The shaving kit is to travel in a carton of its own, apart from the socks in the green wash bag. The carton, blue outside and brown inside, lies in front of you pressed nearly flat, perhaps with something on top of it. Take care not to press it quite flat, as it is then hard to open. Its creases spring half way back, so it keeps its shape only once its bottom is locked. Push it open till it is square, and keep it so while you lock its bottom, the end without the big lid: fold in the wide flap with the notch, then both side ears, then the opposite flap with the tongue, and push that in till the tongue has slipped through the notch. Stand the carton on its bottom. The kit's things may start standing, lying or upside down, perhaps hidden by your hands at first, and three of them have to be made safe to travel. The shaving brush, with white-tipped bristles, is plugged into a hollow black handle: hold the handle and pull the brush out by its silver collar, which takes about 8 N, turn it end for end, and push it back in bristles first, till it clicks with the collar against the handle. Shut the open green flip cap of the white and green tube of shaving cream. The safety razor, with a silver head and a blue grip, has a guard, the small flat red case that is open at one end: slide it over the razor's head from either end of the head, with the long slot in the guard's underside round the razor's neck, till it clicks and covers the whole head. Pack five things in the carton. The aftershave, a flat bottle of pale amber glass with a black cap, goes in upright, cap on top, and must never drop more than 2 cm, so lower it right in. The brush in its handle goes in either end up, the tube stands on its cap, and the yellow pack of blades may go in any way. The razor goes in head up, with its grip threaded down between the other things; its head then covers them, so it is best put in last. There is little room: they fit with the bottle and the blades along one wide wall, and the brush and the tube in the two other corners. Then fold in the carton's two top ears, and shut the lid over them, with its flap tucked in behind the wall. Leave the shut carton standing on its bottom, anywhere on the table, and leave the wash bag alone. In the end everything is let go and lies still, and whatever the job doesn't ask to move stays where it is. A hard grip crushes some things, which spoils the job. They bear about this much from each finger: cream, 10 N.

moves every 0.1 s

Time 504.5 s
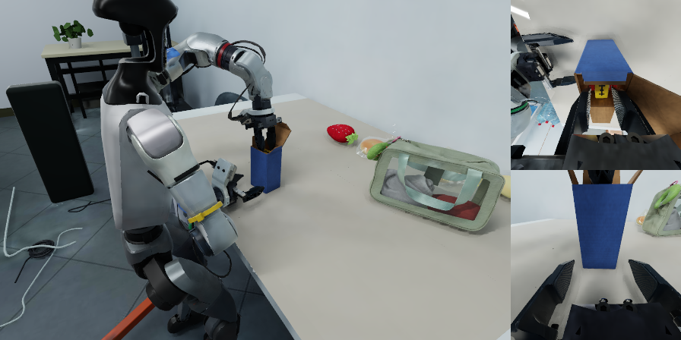C531 R500612424574506567567501426081e484595353 L509595430512598482576502565029e467531454

hold
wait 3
R501498502 L498485499
R503497504500502500500 L496471498
R504497506 L496468505498493497500
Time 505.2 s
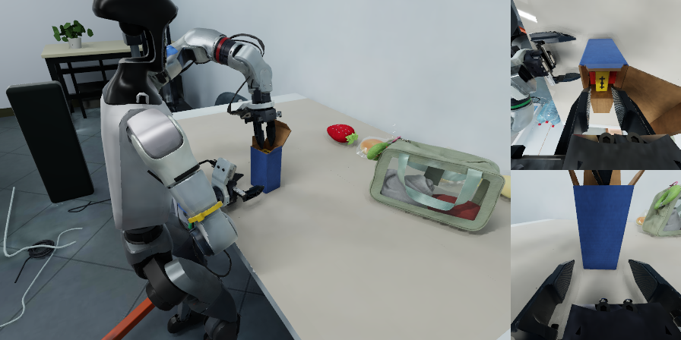C531 R500612425574506567567501426081e484595353 L509590431513598483576501565029e465528454

R506496506500503501500 L496476513496487495500
R506498505499503500500 L496486518494482493500
R506499504 L497492518494482492500
R506499504 L497495518494481492500
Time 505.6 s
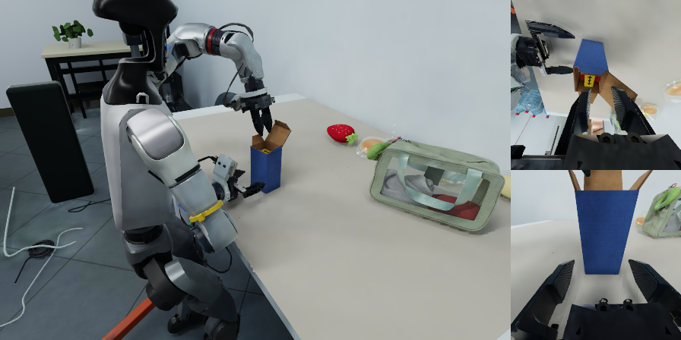C531 R501611426576506565565501424081e484596355 L508585439526595483559499580029e458526460

R507500504e497502500 L496497517494481493500
R507500504e497502500 L497497515493481494500
R507500504 L497496513493481495500
R507500504 L499496510492480495500
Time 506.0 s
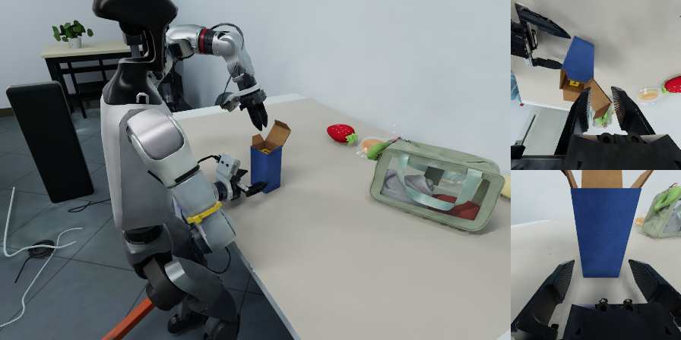C531 R503611427576506565565500424081e484596355 L508584446537592485538500593029e451528466

R506500504 L499496509492480496500
R506500504 L498497507491480498500
R506500504 L498497505490480499500
R506500504 L498497501489480501500
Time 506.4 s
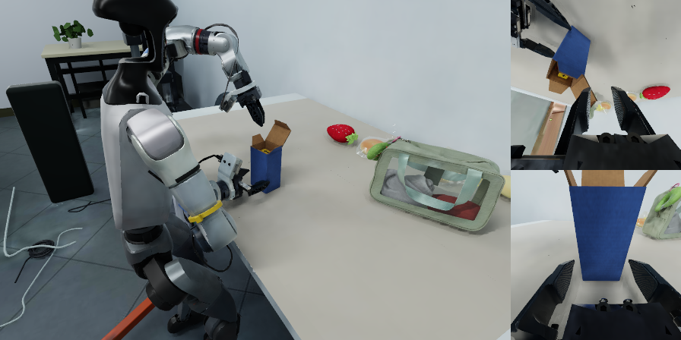C531 R504611429576506565565500424081e484596356 L508582450543589488514507599029e447528468

R506500504 L499497499489479502500
R507500505 L499496497490479503471
R507500505 L500494497490478502471
R507499505 L500495494490479504485
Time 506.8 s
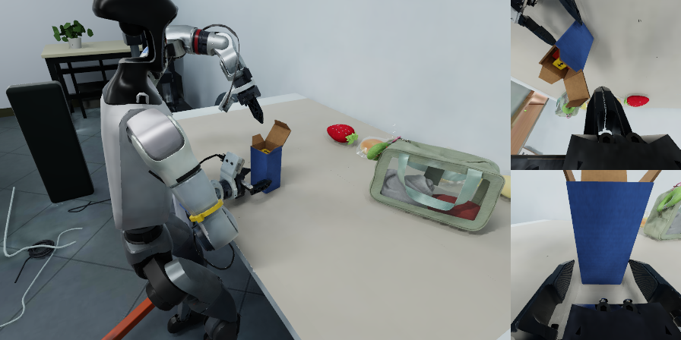C531 R506611430576506565565500424081e485596357 L508581451543590490488516598000e446528468

R506499504 L499496492489479505500
R506499504 L499496489490480506500
R506500503 L500496488490479507500
R505499503 L500496484491480508500
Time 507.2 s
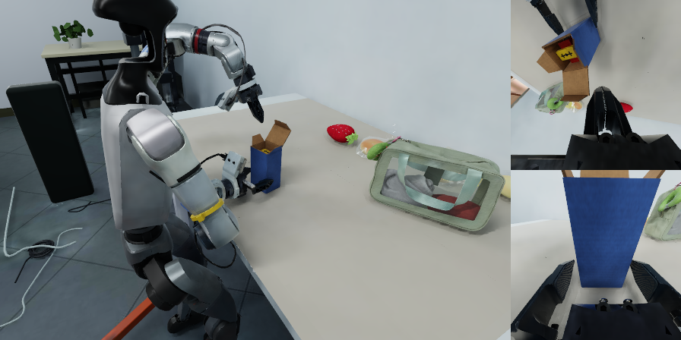C531 R507611431576506565565500424081e485596358 L508580449539592492463523590000e446527467

R504499502 L500496482492480509500
R503498501 L499496480493480510500
R503498501 L499497479493479512500
R503498501 L499497477494479513500
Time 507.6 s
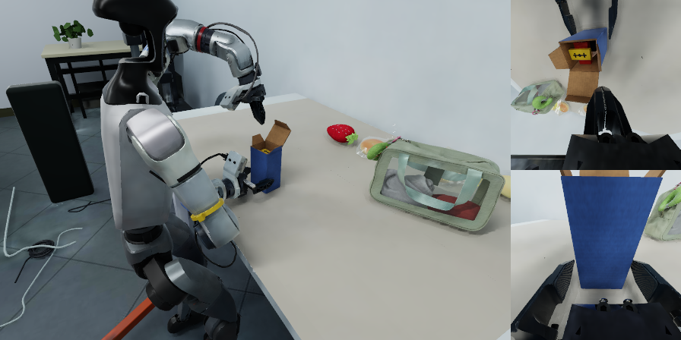C531 R507611431576506565565500424081e485596358 L508580444529596495441522578000e451524463

R502499500 L499497476495479513500
L500496477495481512500
L500497480496483510500
L500496483496486508500
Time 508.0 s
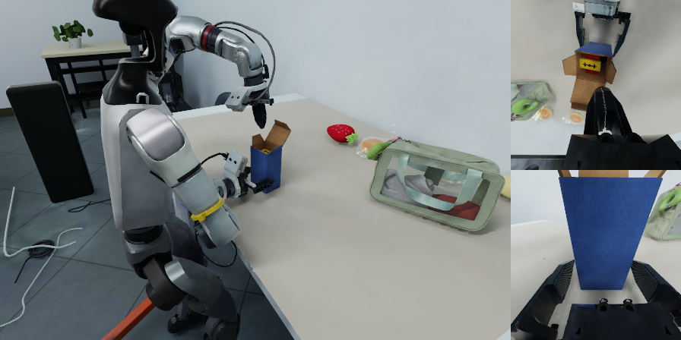C531 R507611431576506565565500424081e485596358 L508580437516599497424514564000e456522458

L501495488497491505500
L501496490497493504500
L501496490497493504500
L500496488497493504500
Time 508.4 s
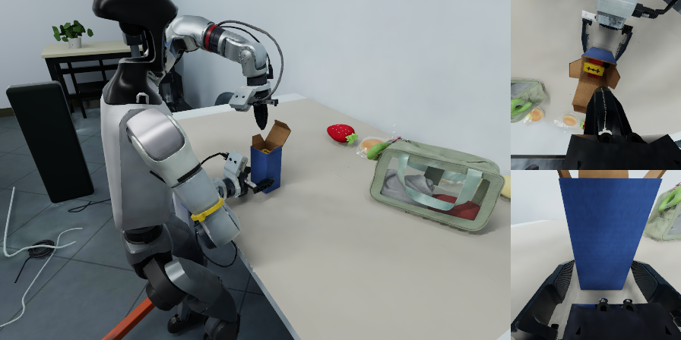C531 R507611431576506565565500424081e485596358 L508579434511599497418511557000e459522455

L500496488498493504500
L500496488498493504500
L501496490498494504500
R500500500500500500478 L501496493498496502500
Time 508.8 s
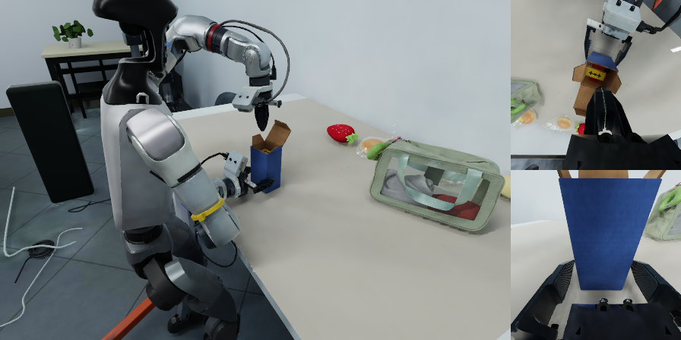C531 R507611431576506565565500424077e485596358 L508579431506600497414507551000e461522452

R500500500500500500478 L501497496498498501500
R500500500500500500487 L500498497
R500500500500500500493 L500498497
R500500500500500500493 L500498497
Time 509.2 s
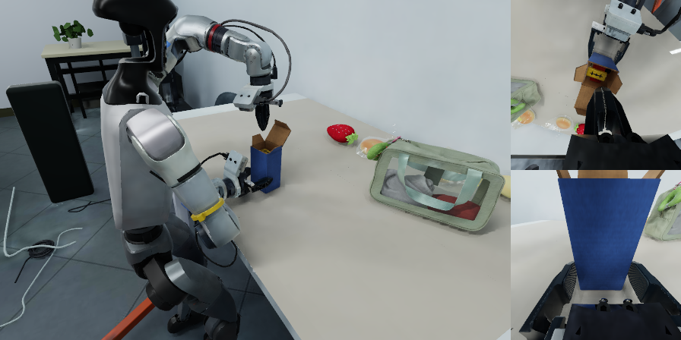C531 R508611431576506564565500424067e485596358 L508579431506600496414507550000e461522452

R500500501500500500493 L500498498
hold
hold
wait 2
L505501495
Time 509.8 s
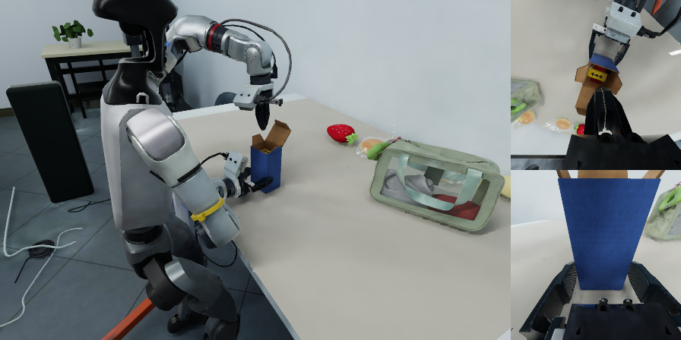C531 R508611431576506565565500424067e485596358 L508578431505600496413507549000e462522451

L510503490
L515504486
L516503486
L516502487
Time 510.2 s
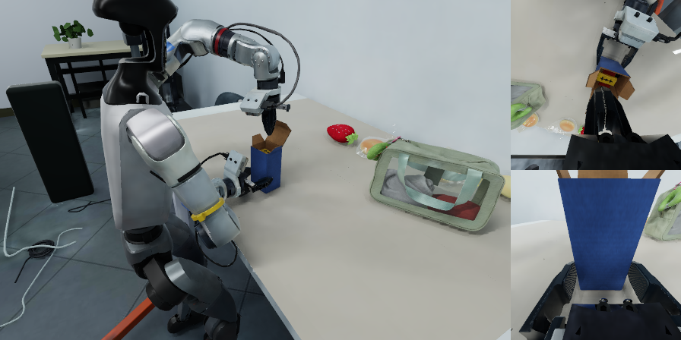C531 R508611431576506564565500424067e485596358 L513580426505600496414506550000e466524447

L516502487
L516502487
L517502487
L515504489499498499500
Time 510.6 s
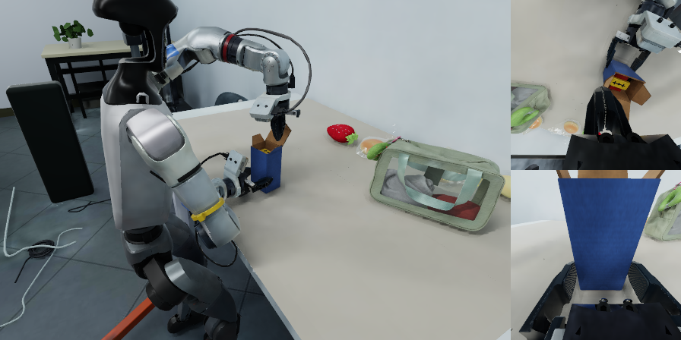C531 R508611431576506564565500424067e485596358 L518582420505600496413506550000e471528442

L514506490
L509516495
L506524498
L499518507
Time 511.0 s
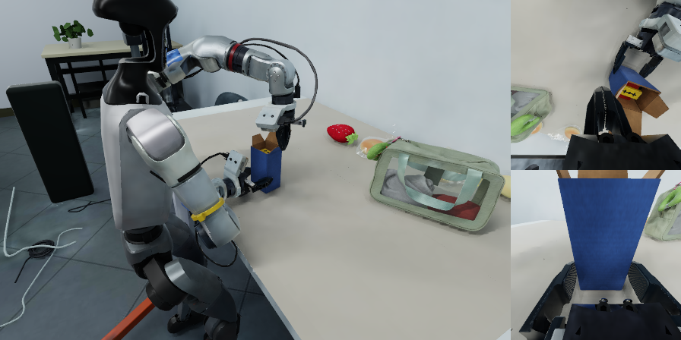C531 R508611431576506564565500424067e485596358 L520587417505600493413507549000e473531440

L493510513
L490503516
L489502516
L489502515
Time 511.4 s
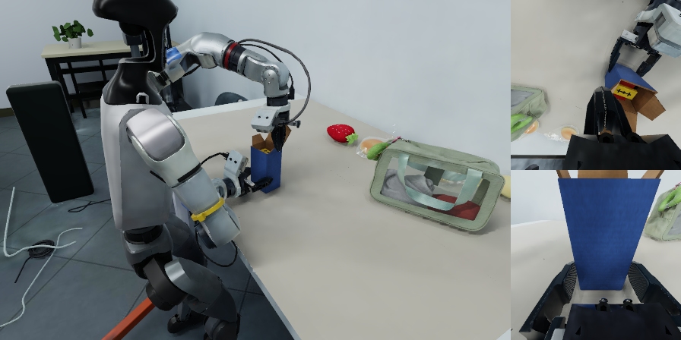C531 R508611431576506564565500424067e485596358 L518588421506600493413509548000e471530444

L488502517
L487504517
L488502515
L491506512
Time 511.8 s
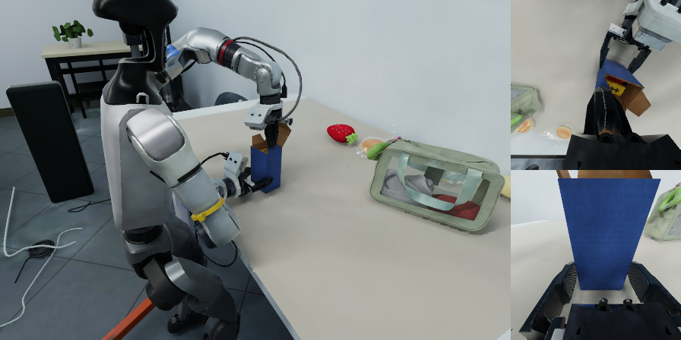C531 R508611431576506564565500424067e485596358 L514589426506600493413508548000e468528449

L493510509
L495513508
L495515508
L494496508
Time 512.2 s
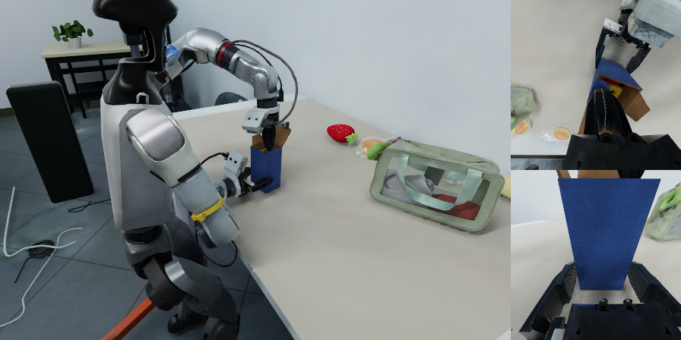C531 R508611431576506564565500424067e485596358 L512592428506600494413508548000e467528450

L494477508
L493468509
L491470508
L487483513
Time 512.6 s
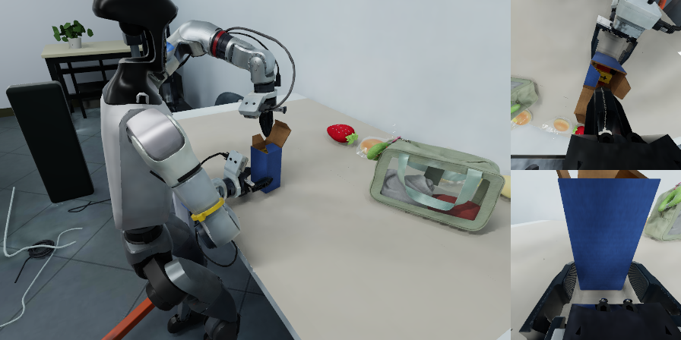C531 R508611431576506564565500424067e485596358 L510582432507600495412508547000e463524453

L483493517
L480500520
L480502522
L486502514
